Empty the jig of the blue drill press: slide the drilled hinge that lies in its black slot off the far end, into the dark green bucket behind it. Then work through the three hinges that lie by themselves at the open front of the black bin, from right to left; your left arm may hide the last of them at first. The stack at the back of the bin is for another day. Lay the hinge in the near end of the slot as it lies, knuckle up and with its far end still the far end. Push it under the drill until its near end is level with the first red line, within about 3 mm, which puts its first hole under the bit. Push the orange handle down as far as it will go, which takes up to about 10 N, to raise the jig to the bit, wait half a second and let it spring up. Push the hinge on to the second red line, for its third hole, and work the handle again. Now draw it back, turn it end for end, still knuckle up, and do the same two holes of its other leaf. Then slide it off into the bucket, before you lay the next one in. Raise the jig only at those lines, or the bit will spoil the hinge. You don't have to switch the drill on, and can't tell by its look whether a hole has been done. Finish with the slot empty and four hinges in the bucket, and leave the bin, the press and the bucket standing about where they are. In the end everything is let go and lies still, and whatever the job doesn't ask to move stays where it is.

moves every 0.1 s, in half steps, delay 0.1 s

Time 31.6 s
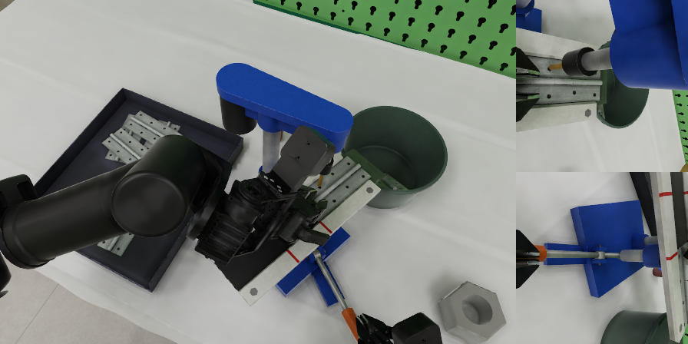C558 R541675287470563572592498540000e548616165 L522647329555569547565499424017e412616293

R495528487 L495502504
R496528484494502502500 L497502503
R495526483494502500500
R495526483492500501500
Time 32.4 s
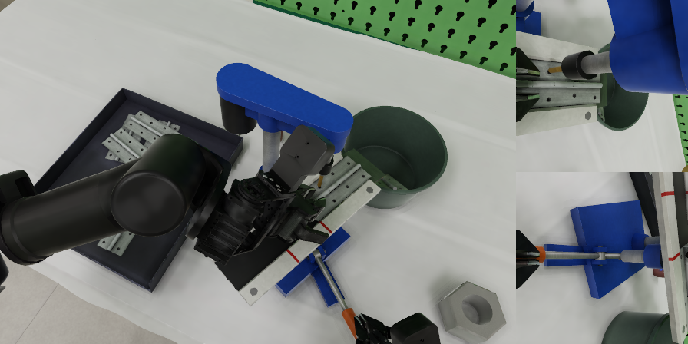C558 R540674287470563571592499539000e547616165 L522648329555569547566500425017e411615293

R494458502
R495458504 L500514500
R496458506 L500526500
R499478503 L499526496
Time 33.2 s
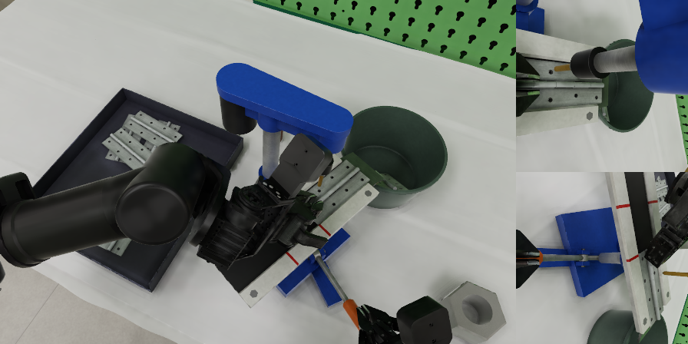C558 R539663288470565570592500540000e550615166 L522652329555569547566500425008e410615293

L497494497500500500494
L483494483500500500494
L470496473500500500493
L456500460
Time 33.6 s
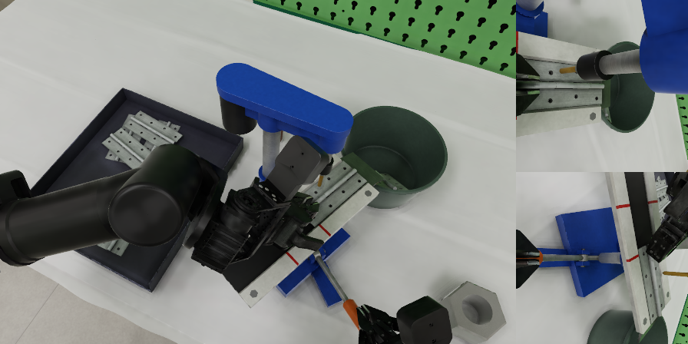C558 R539663288470565570592500540000e550615166 L519651327554569548566500425008e408615294

L447500454
L456502460
L456500460
L449498454
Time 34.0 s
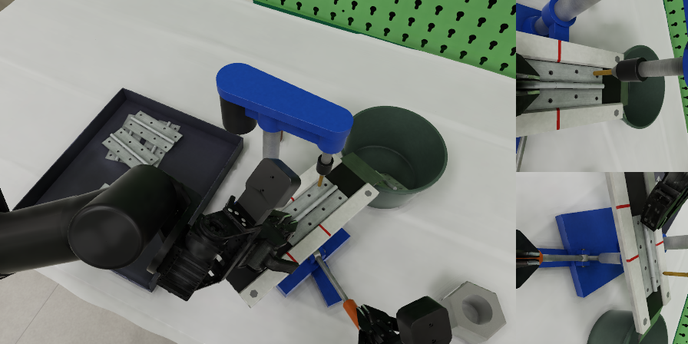C558 R539664288470565570592500540000e550615166 L510651319554569548566501425008e399618291

L454502460
L454502460
L450500455
L456500460
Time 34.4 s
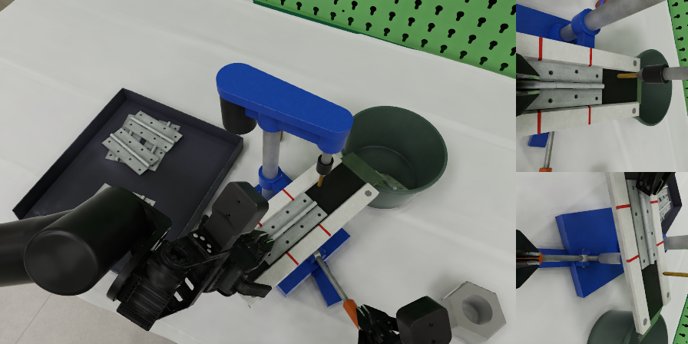C558 R539664288470565570592500540000e550615166 L500651311554569548566500425008e389620287

L455502458
L449500454
L453502458
L467504470
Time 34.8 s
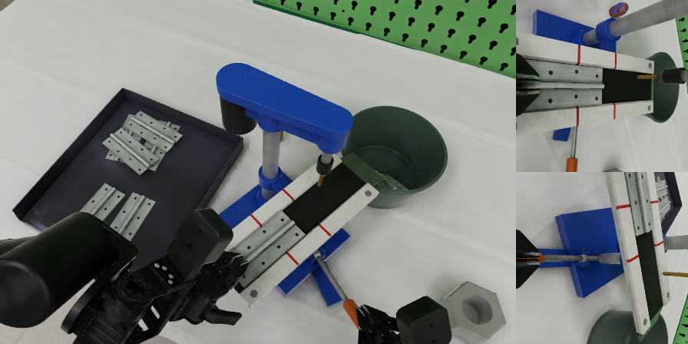C558 R539664288470565570592500540000e550615166 L491651303554569548566500425008e379619283

L473506476
L483504485500500500516
L494502491498500501516
L506488504489500511513
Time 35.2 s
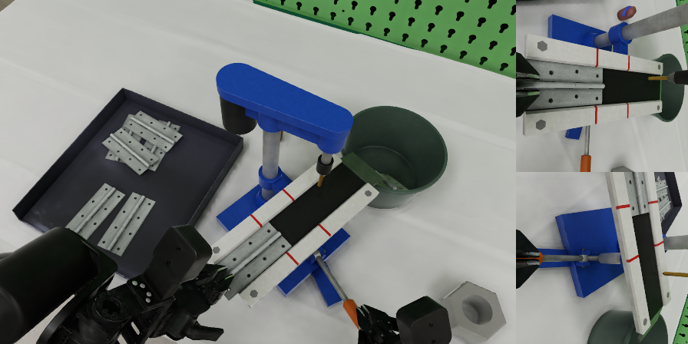C558 R539664288470565570592500540000e550615166 L486652299554569548566500425014e376619282

L514476509479500523505
L527476524479500523500
L533480530481500523500
L528490527480500525500
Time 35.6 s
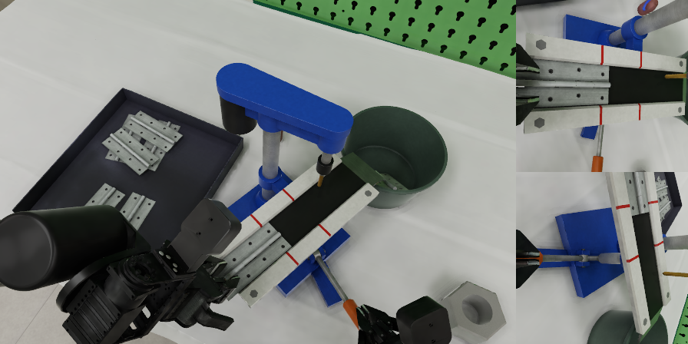C558 R539664288470565570592500540000e550615166 L487650300541584535566500425023e387617289

L531494524477500524500e564422584
L526494528480500525500
L522492534483502528500
L525494529483502526500e573416553
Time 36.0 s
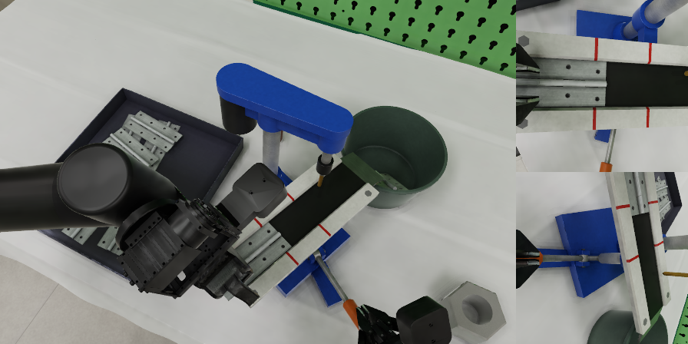C558 R539664288470565570592500540000e550615166 L492651303523596518566498425023e400605302

L524494527486500523500
L517494521491500516500
L511502506490500513500e541456516
L504510500487502516500e538454515
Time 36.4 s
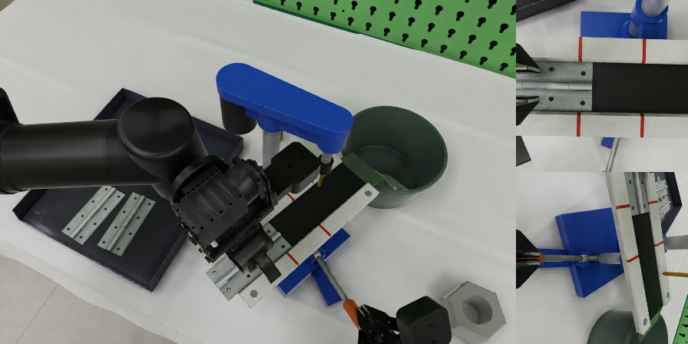C558 R539664288470565570592500540000e550615166 L495651306508599506566499425023e411594308

L502510506491502516500
L503508503497500508500
L504510499e509474507
L503508497500500500491e504466511
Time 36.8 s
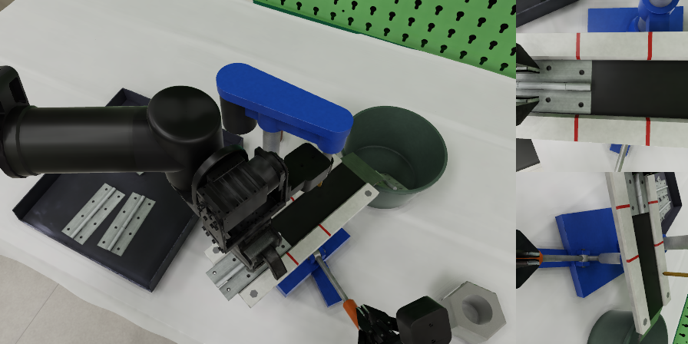C558 R539664288470565570592500540000e550615166 L495653306500600500566500425023e417588310

L498502505503502501491
L499502503500502500480
L500502500500500500484
L500502500500500500493e503474507
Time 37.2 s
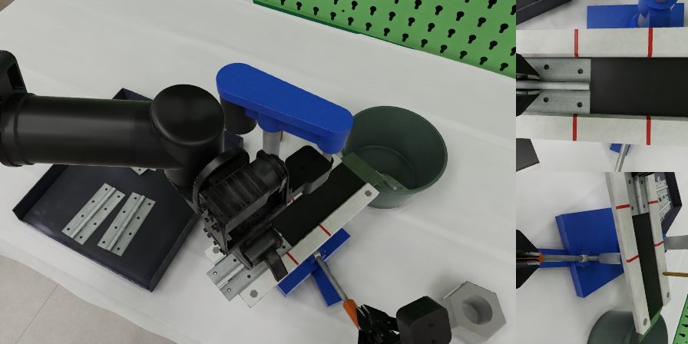C558 R539664288470565570592500540000e550615166 L495653306500600500566500425008e417584311

L499502498500500500493e503474507
L498502501501502502493
hold
hold
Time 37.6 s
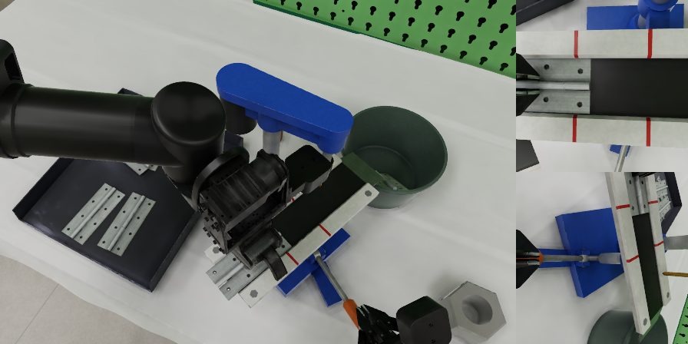C558 R539664288470565570592500540000e550615166 L495654307500600500566500425008e418582312

L501502497
L501502497
L501502497
L501488497
L501472497
L502454499499516498493
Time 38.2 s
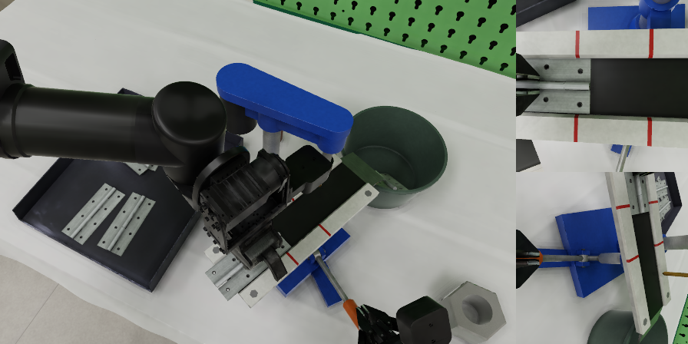C558 R539664288470565570592500540000e550615166 L495652306499600500566500425008e418581312

L504444505501530497493e520424512
L507462506501550497493e538428504
L502480510504566500493
L501494504503568501493
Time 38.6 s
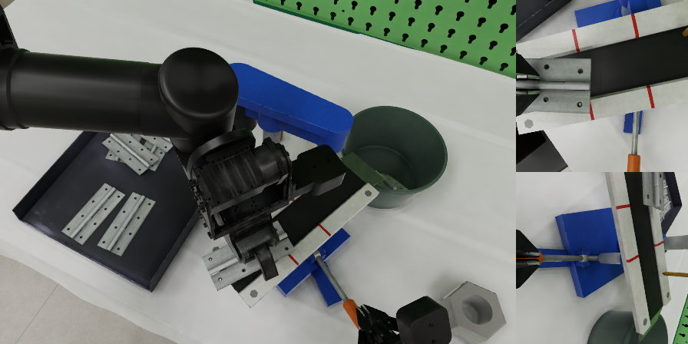C558 R539664288470565570592500540000e550615166 L494646306500600500541500409008e422572313

L507492497500568500493
L510494492496568500493
L509492490496568500493
L502486499502582499493e494400507
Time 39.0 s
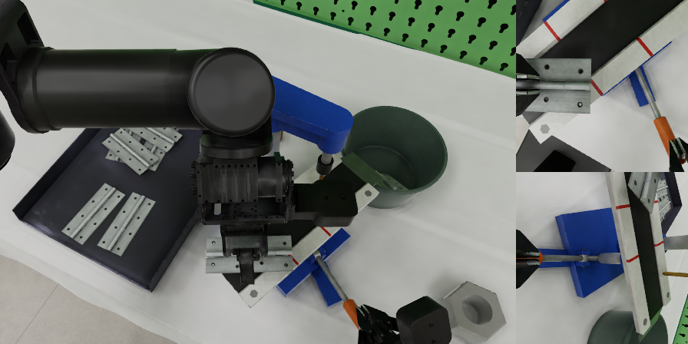C558 R539664288470565570592500540000e550615166 L495647306501600499500499400008e430570311

L498484501503596501493e485380506
L493482503503610503493e478372504
L481482501503620507493e472378500
L467484498503624512493e470392499
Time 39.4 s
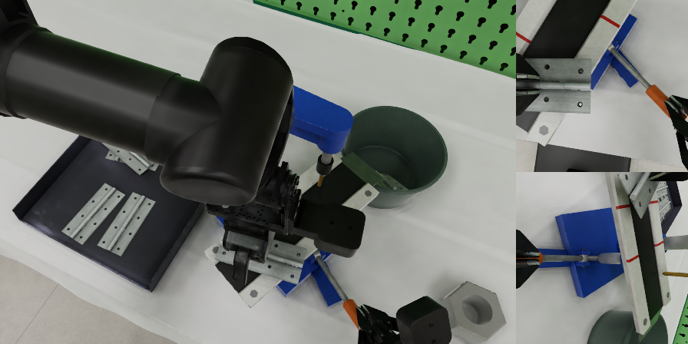C558 R539664288470565570592500540000e550615166 L500646307507600500462503408008e429559311

L455490496504618516493e467414498
L452496504506598515493e470440499
L464498512504574511493
L479498513503568507493
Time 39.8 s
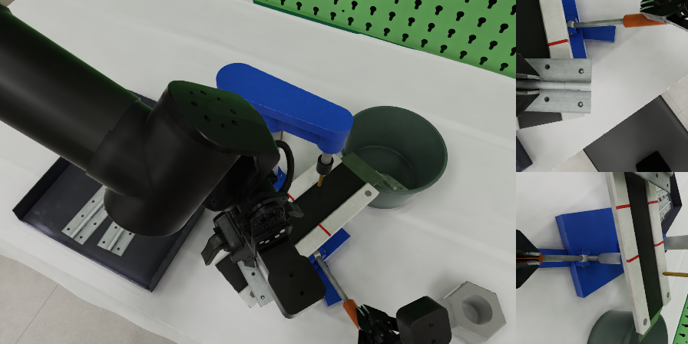C558 R539664288470565570592500540000e550615166 L498645305503600499409502459008e424546312

L481498512502566506493
L480498514502566506493e483504505
L481498516504566505493e485512506
L485502510501566504493
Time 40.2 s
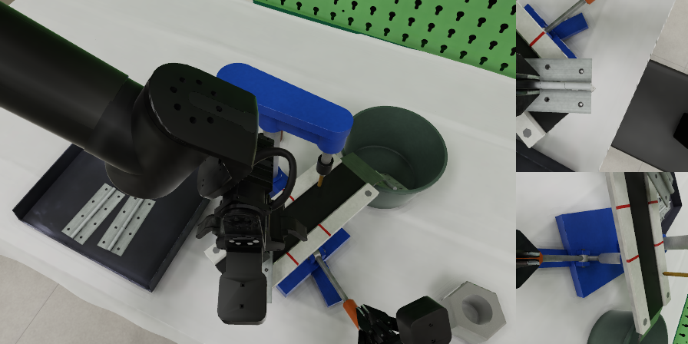C558 R539664288470565570592500540000e550615166 L497645305502600500401502510008e422545312

L486500508502566506493
L486500512504566505493
L487500512504568505493e519518499
L487506512505548507493e513526501
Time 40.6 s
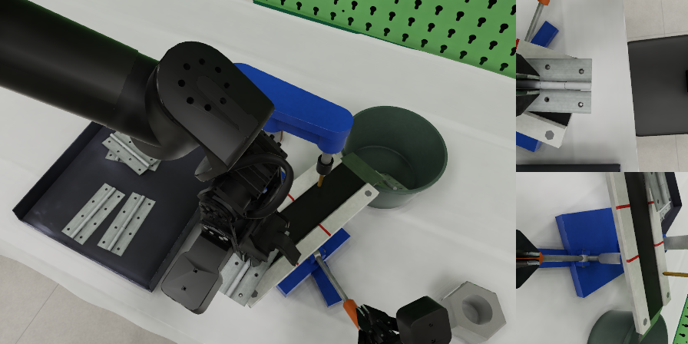C558 R539664288470565570592500540000e550615166 L496645305503600499418503557008e423547312

L492514507502524506493
L490516506501518504493
L490514508503518503493
L489506511504510505493
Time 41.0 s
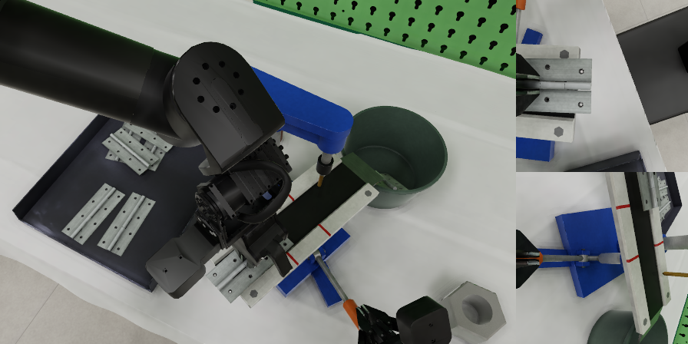C558 R539664288470565570592500540000e550615166 L496648305502600498432503573008e426552312

L490506508504502505493e497516503
L489510511504500505493e493522505
L488508509
L487502512
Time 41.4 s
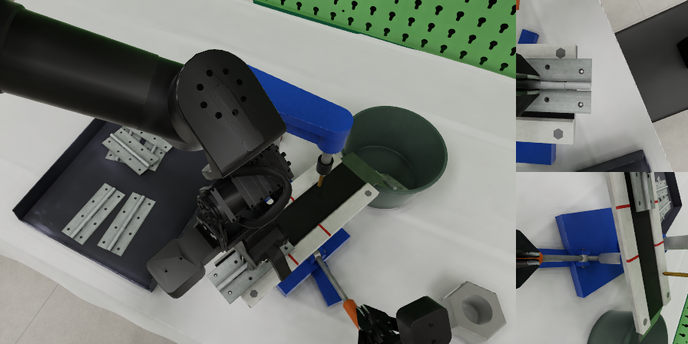C558 R539664288470565570592500540000e550615166 L497650305502600498434502575008e426555312

L487498512
L487498512504500505493
L488498513504500505493
L488498513504500505493
L492498507
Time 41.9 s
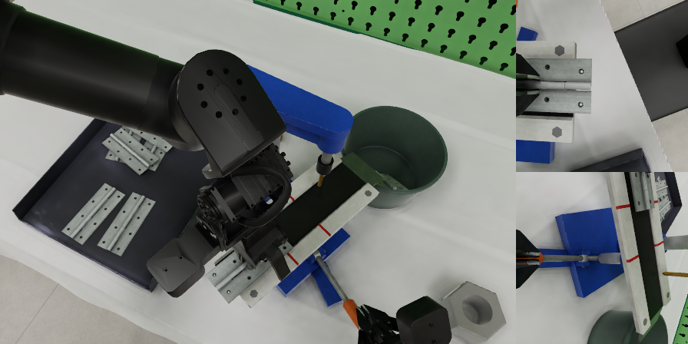C558 R539664288470565570592500540000e550615166 L496650306501600499434502575008e426556312

L495498504
hold
hold
hold
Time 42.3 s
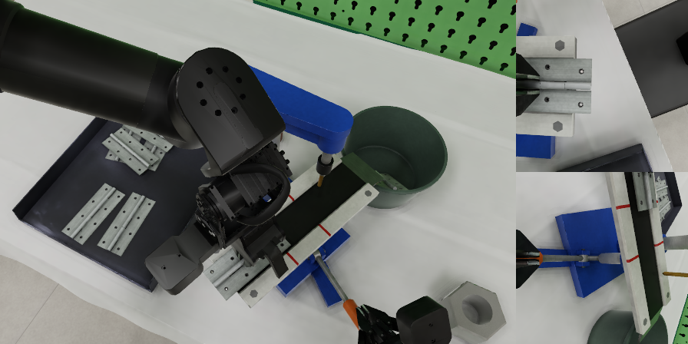C558 R539664288470565570592500540000e550615166 L495650306500600500434500575008e426555312

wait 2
L504510505
L511520511
L507524506
L502520499
L499512498500500500516e491524504
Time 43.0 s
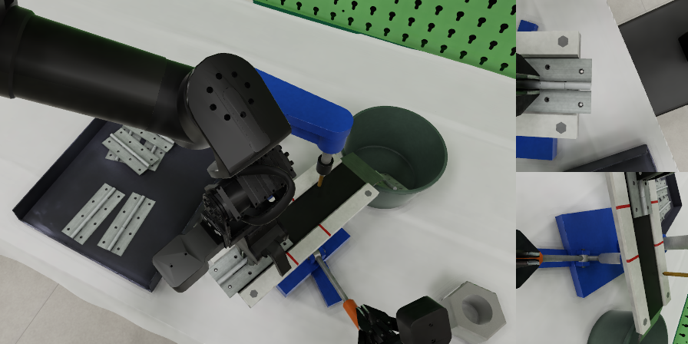C558 R539664288470565570592500540000e550615166 L496652308500600500434500575008e427557312

L500506500499500498516e489524504
L498490494507500486513
L493474494519500477504
L486474486520500475500
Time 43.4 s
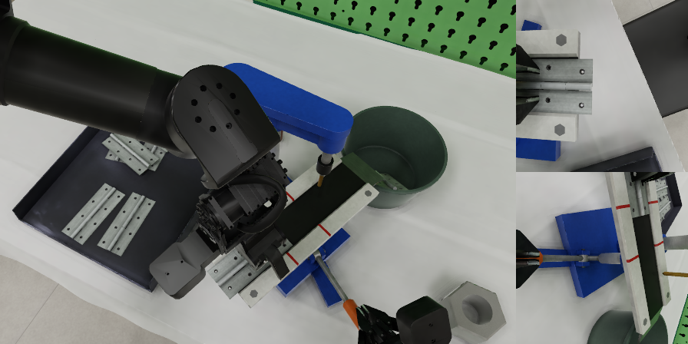C558 R539664288470565570592500540000e550615166 L496652308505600506434499575022e423559313

L481486486520500475500
L477496481520500475500
L476498477518500475500
L473502474518500475500
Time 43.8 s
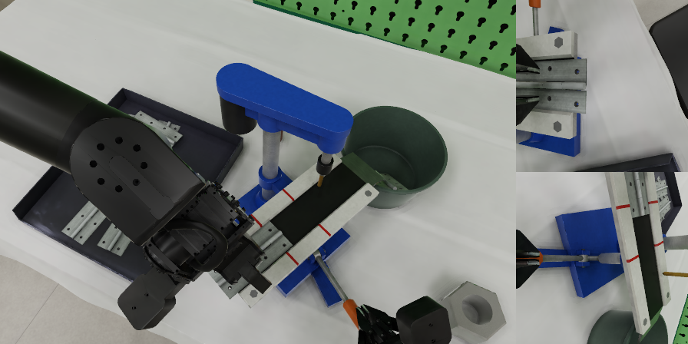C558 R539664288470565570592500540000e550615166 L494649306524594522434499575022e408559316

L473504476518500475500e435542498
L470506473516500476500e438548497
L472506473516500476500
L473514476514500481500
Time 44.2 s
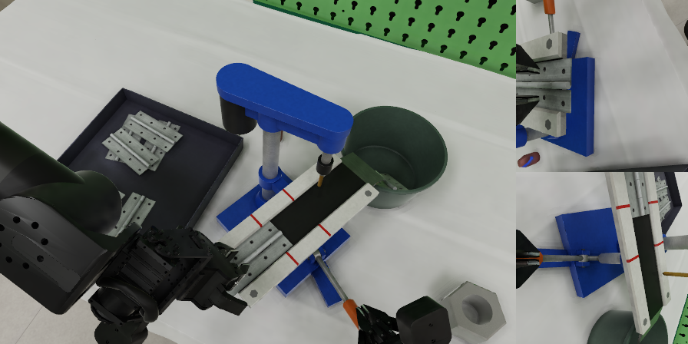C558 R539664288470565570592500540000e550615166 L490648303542583537435499576022e396566316

L477522479509498486500
L484522487504498494500
L490522491
L499510498500500500492
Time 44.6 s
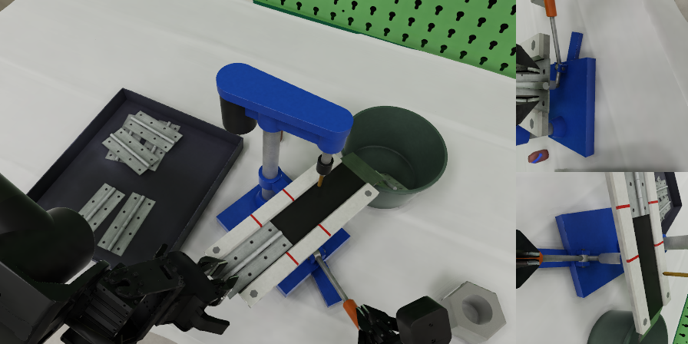C558 R539664288470565570592500540000e550615166 L487651300548577542434500575022e391572315

L499508498500500500492
L499506498499500498480
L499504498500500500484
L500500500498500501493
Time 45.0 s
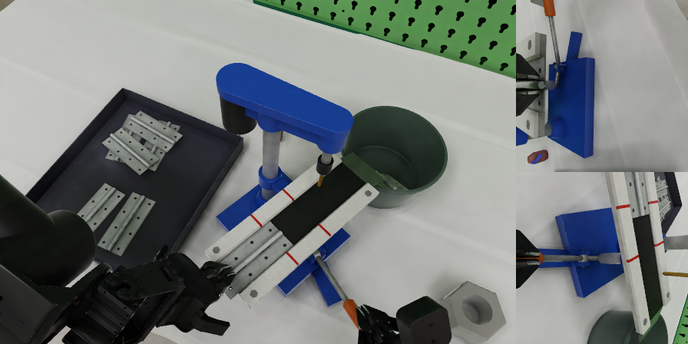C558 R539664288470565570592500540000e550615166 L487652300549576543434500575008e392573315

L501498502498500501493
L517496515500500500493
L531496529
L547496542
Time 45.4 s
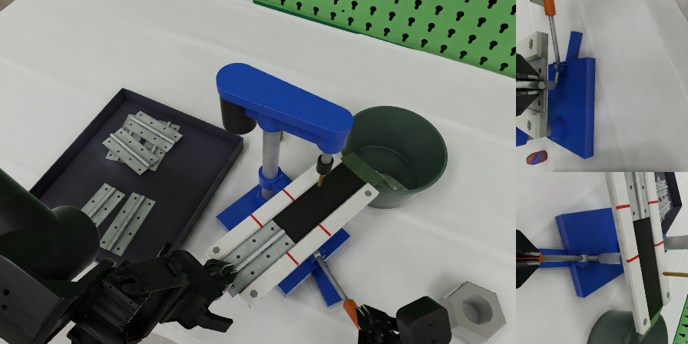C558 R539664288470565570592500540000e550615166 L489652301548577542434500575008e393572315

L556496549
L549496541
L540496536
L536496531
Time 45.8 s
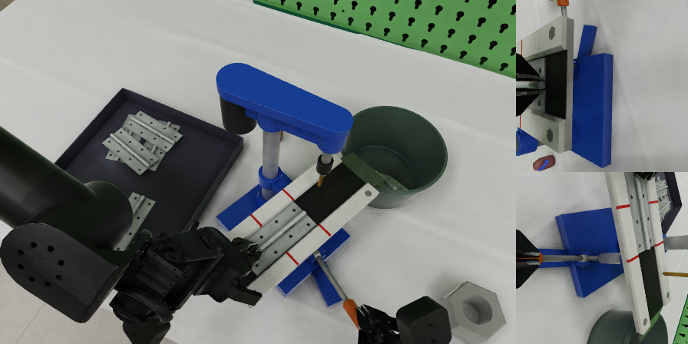C558 R539664288470565570592500540000e550615166 L498652309548577542434500575008e400571316

L533496528
L529496523
L523496519e511506500
L519496514e506508500
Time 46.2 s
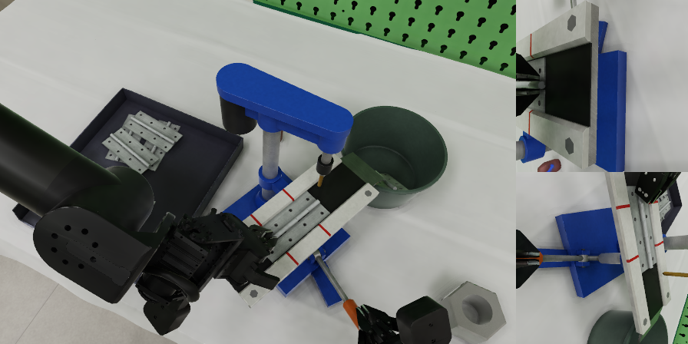C558 R539664288470565570592500540000e550615166 L504651314548577542434500575008e404570316

L515500511
L513502510
L513502510
L513502510
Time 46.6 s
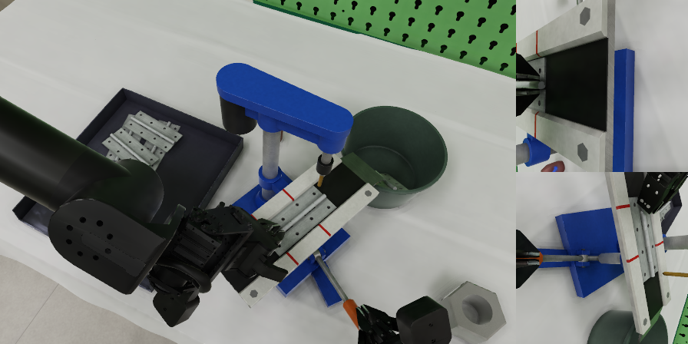C558 R539664288470565570592500540000e550615166 L506652317548577542434500575008e405571316

L512502508
L506502504
hold
hold
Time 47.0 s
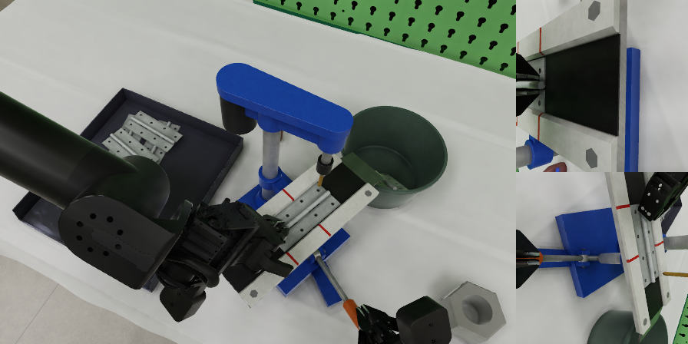C558 R539664288470565570592500540000e550615166 L508652318548576543434500575008e407571316

hold
R500506500 L502502499498500501514
R500512500 L502502499498500501511
R502532495 L499484498500500500508
R504548488 L497468499
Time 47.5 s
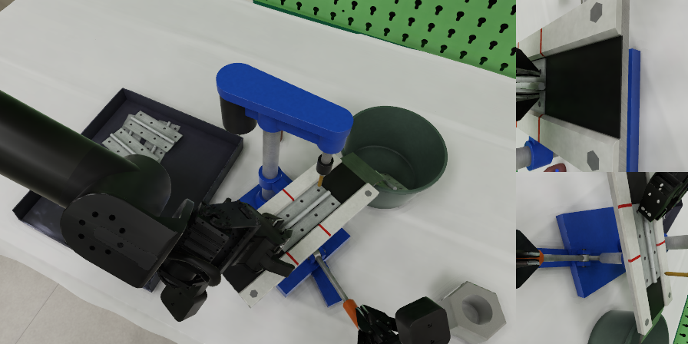C558 R539665288470564571592500540000e550615166 L508651318548577542434500575016e407570316

R503560481 L501472502
R505570474 L500486504
R503560480
R500550485 L499498503
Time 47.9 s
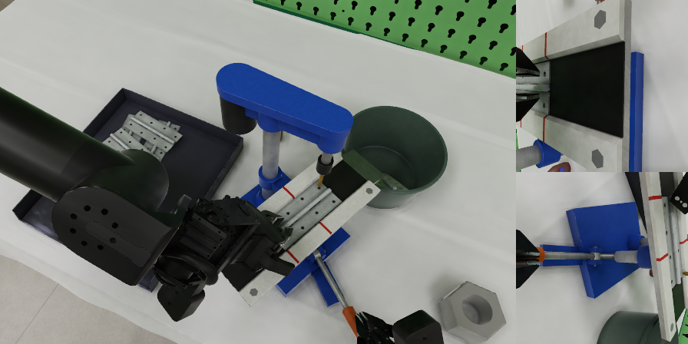C558 R540673287470563572592499540000e548616165 L508648317549577542435500576017e406569316

R499534487
R499526486
R500526483494500500500
R500526483494500500500
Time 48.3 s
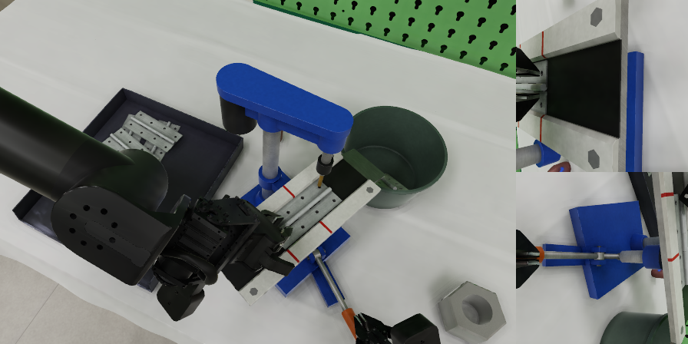C558 R540675288469562572592499540000e547617165 L508648317548577542434500576017e406569316

R500526483494502500500
R500526483493502499500
R499506486493502499500
R496484489492502501500
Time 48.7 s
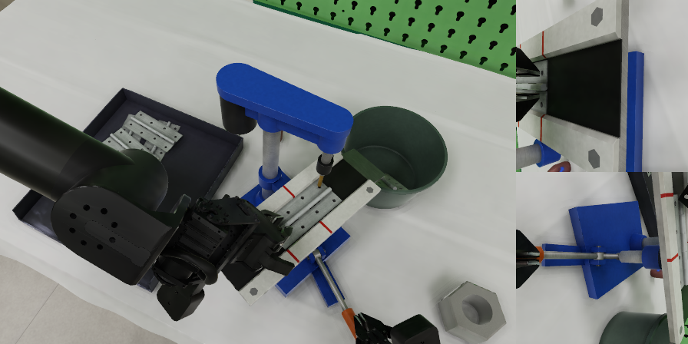C558 R540675287470562572592498540000e547617165 L508648317548577542434500575017e406569316

R496466495
R499456503
R499456507 L500514500
R499456509 L500528500
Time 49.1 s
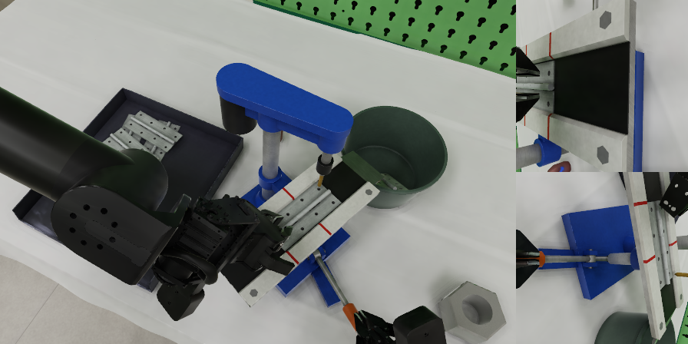C558 R539668288469564571592501539000e549615165 L508648318548576542434500575017e406569316

R501476504 L499528496
R503492501 L500518494
L502508495500502500483
L502506495500502500483
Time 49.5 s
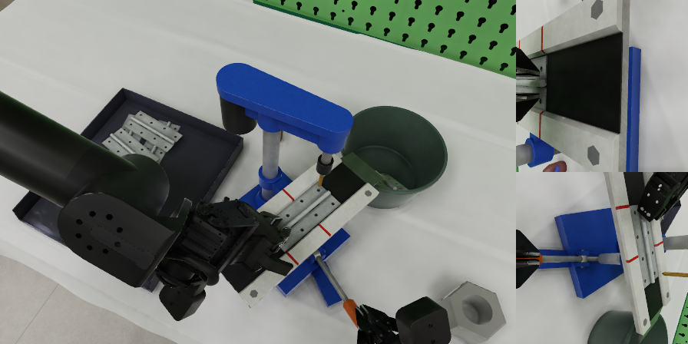C558 R538664288469564570592501539000e550615165 L508651318548576543434500575013e406571316

L503502497500500500492
L502498499500500500493
L518498512500500500493
L531498524500500500493
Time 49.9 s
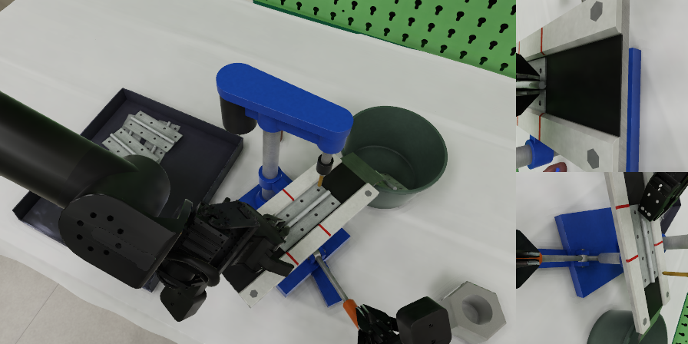C558 R539664288470564570592500539000e550615165 L509651319548576542434500575008e407571316

L539498532
L538498530
L532498526
L527498519
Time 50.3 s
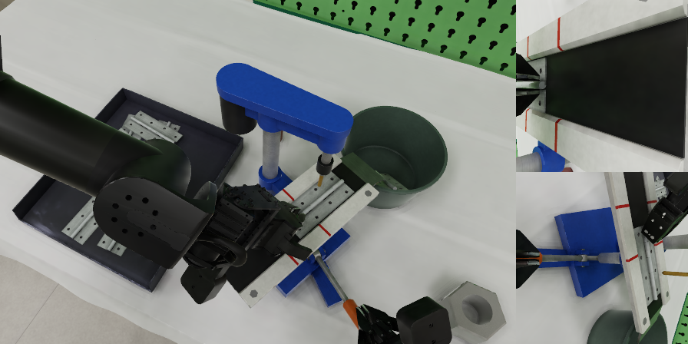C558 R539664288470564570592500539000e550615165 L515651324548577542434500575008e413570315

L522498517
L518498512
L514498509
L514500509
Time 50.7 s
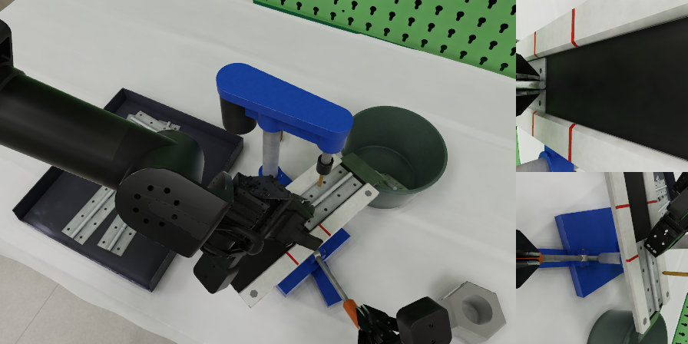C558 R539664288470564570592500539000e550615165 L519651328548577543434500575008e416570315

L514502509
L514502507
L511502506
L507502501
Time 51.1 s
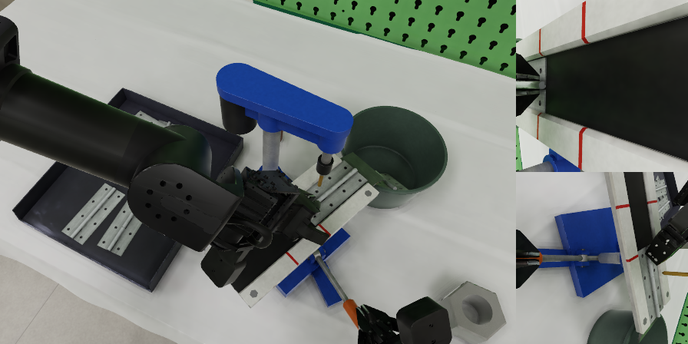C558 R539664288470564570592500539000e550615165 L521651330548576543434500575008e418570314

L502502499
hold
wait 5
R500506500 L501502497498502501514
R500512500 L501502497498502501511
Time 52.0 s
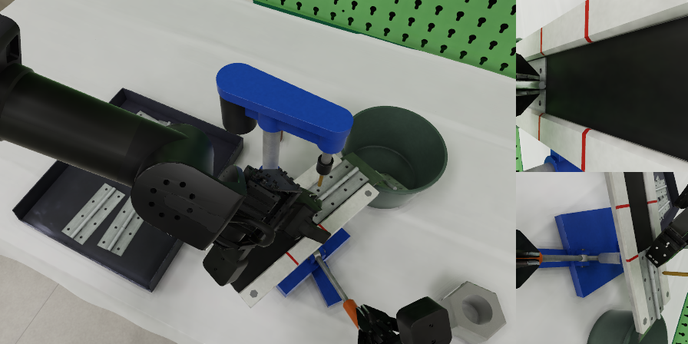C558 R539664288470564571592500539000e550615165 L522652330549576543434500575008e419570314

R502532495 L502484499500500500508
R502550488 L500468500
R501560482 L500472500
R502570478 L499486503
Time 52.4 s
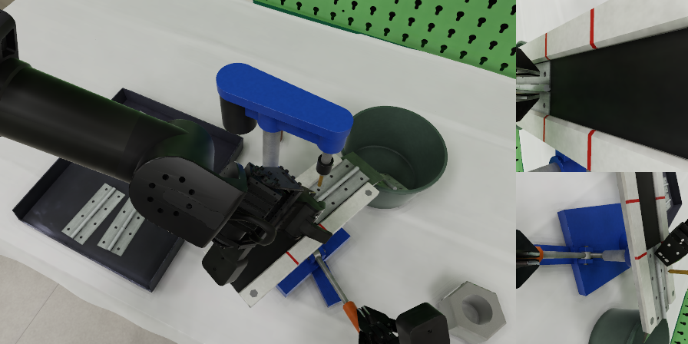C558 R540668288470563572592499539000e549616165 L522649329548577542434500575017e418568314

R500558483 L496498501
R497548486 L499498503
R496532489 L499498503
R497528486
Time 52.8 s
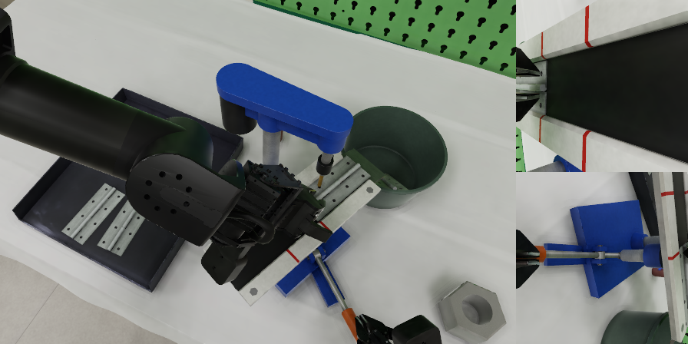C558 R540675287470562573592499539000e547617165 L522648329549577542434500575017e418568315

R497526486493500499500 L499498503
R497526486493500499500
R497526486494500500500
R496526484492500501500
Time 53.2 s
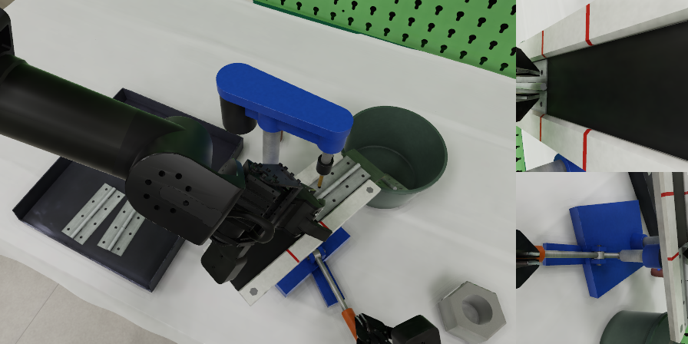C558 R540675287470562573592498540000e547617165 L521648329549577542434500575017e417568315

R495508487492500501500 L477488486495492493500
R494490491492500501500 L453478469490482487500
R496482495 L453484469488482487500
R496462501 L452486465488484486500
